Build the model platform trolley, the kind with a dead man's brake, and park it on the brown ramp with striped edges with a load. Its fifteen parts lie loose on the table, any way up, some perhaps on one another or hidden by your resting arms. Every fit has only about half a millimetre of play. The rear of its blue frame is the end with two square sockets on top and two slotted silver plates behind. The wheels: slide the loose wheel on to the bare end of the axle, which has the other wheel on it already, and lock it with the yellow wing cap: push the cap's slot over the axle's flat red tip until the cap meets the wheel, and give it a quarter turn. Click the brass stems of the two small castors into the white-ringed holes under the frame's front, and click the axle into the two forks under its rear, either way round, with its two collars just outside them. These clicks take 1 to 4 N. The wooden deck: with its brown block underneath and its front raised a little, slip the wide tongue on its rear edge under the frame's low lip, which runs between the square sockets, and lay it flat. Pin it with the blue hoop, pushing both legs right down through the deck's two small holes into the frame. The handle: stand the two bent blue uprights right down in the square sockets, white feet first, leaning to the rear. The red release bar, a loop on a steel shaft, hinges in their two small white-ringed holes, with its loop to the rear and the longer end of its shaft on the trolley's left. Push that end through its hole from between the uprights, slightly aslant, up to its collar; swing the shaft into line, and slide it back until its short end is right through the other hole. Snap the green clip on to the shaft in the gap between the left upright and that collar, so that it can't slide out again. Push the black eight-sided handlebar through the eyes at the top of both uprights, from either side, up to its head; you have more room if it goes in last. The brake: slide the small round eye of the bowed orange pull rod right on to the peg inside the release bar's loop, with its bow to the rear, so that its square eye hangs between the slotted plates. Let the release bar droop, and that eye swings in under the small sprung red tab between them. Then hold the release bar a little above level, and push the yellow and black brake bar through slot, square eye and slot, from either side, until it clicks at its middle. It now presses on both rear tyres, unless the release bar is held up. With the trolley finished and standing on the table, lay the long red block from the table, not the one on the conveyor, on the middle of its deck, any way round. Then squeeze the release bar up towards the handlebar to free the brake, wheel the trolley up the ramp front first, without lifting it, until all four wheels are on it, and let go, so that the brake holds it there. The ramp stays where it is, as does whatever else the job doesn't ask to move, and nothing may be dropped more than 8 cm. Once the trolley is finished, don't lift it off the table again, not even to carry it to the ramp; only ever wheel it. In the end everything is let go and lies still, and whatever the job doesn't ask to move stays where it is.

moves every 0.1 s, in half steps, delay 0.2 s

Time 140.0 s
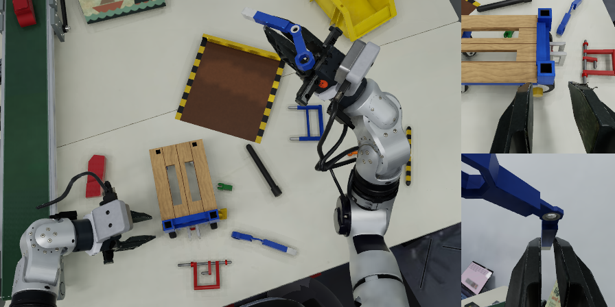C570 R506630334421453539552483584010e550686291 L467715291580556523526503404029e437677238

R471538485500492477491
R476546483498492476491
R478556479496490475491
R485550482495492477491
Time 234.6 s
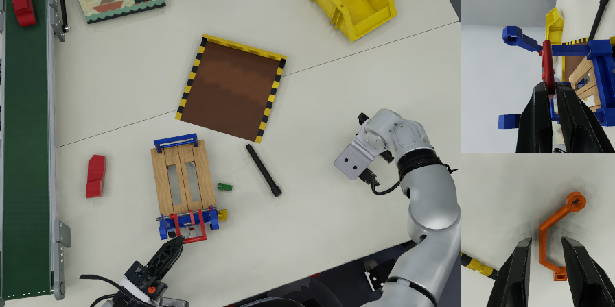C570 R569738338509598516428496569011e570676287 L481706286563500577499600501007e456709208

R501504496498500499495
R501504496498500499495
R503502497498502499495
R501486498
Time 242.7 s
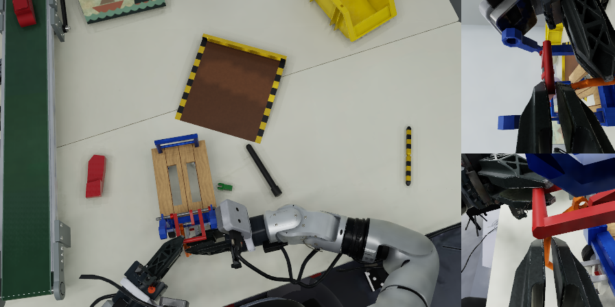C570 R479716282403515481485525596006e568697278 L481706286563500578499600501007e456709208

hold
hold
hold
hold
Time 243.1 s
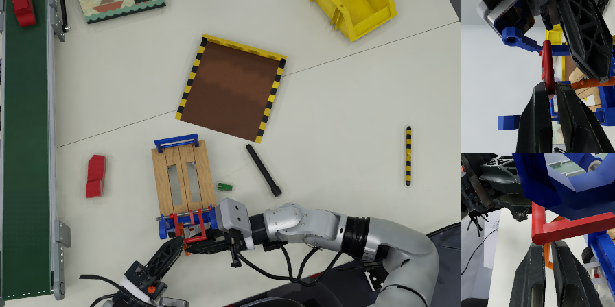C570 R480716283403515481485525596006e567697279 L481706286563500578499600501007e456709208

hold
hold
hold
R500498500
R502498501
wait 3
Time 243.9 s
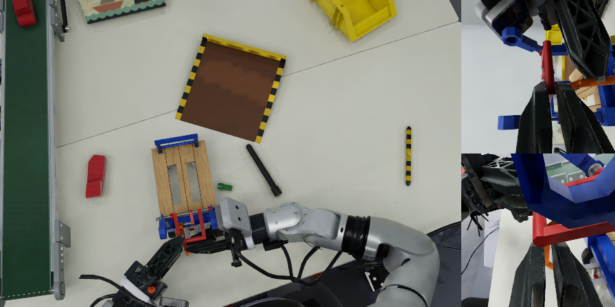C570 R480716283403515481485525596006e568697279 L481706286563500578499600501007e456709208

hold
R500498500
R500496500
R502494501
R502492501
R502494501
hold
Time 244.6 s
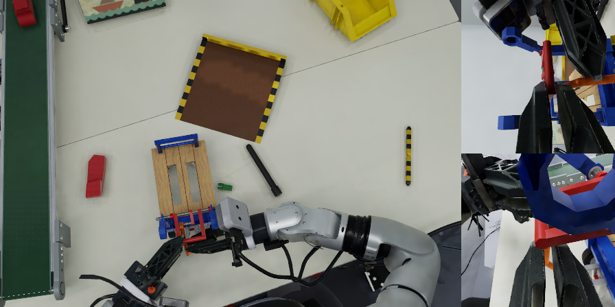C570 R480715283403515480484525596006e568696279 L481706286563500577499600501007e456709208

R501500503
R503500503
R506500502
R508500503
R510500501
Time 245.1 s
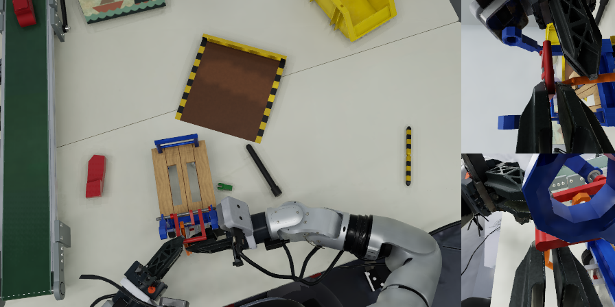C570 R480714283403515481485525596006e568696279 L481706286563500577499600501007e456709208

R510500501
R510500501
R510500501
R510498501
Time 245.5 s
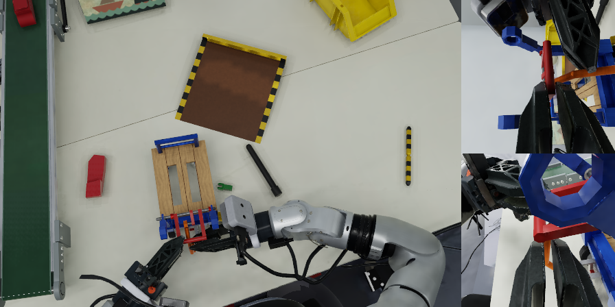C570 R482715283403516480485525596006e570695279 L481706286563500577499600501007e456709208

R510498501
R506500500
hold
hold
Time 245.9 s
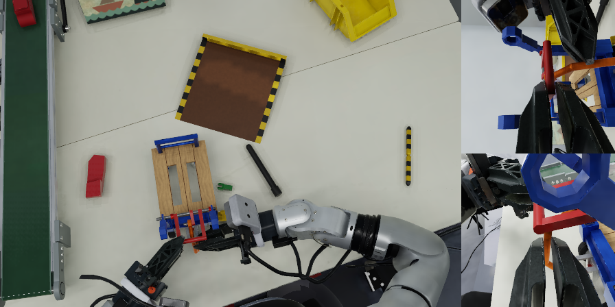C570 R483714283403516480485525596006e571695278 L481706286564500577499600502007e456709208

hold
R502500501500500500514
R500502500500500500513
R500502500500500500509
hold
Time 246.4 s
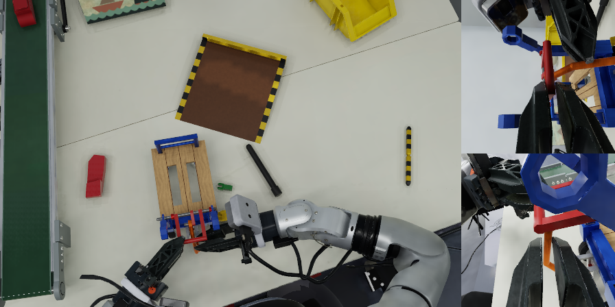C570 R484714283403515480485525596017e571695278 L481706286564500577499600502007e456709208

hold
hold
R516500502
R534496506
R545492510
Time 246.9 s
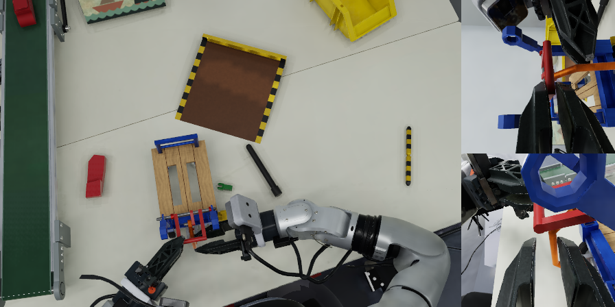C570 R484715283403515480485525596017e572694278 L481706286564500577499600502007e456709208

R543484511
R555480507502502494507
R570478501506506483507
R569476497507506479500
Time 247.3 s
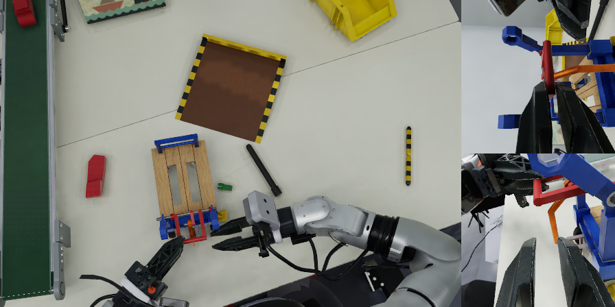C570 R493714286403518481486525596020e578688275 L481706286564500577499600502007e456709208

R563482501508506473500
R564486512508508467500
R555498524507510462500
R541506529507512462500
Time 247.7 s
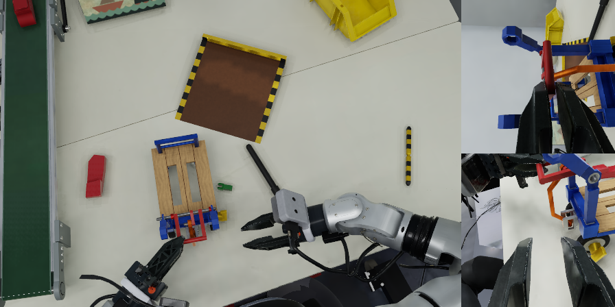C570 R507711287408536487494520598024e585676272 L481706286564500577499600502007e456709208

R528516540510512461500
R524524547511514457500
R515534554509514457500
R508542560508516454500
